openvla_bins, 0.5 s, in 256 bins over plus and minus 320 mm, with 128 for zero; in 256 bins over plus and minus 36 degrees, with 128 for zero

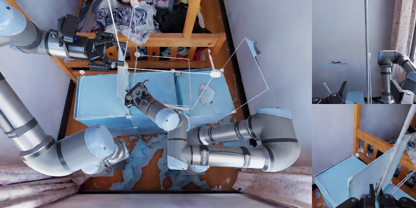R -134 -63 775, -59 -40 70, 69 -71 17, 8. L -107 -166 529, 98 9 17, -2 93 -37, 75. Camera 1786, 0 -37 -93

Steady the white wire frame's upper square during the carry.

128 128 128 128 128 128 0 128 128 128 128 129 129 1
